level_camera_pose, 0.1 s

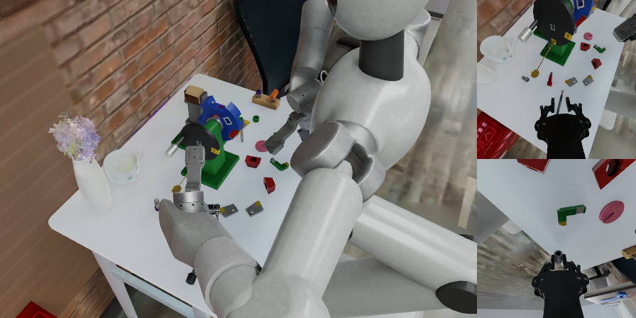R 219 928 905, 18 96 19, -55 -6 83, 20. L -94 859 621, 0 79 62, 100 -4 5, 29. Camera 983, 0 73 68, 100 0 0
R555732476518596519445494583020 L476715405500579562600496505029

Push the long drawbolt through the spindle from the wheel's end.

R555732476518596519445494583000 L475718397502581559600497501031
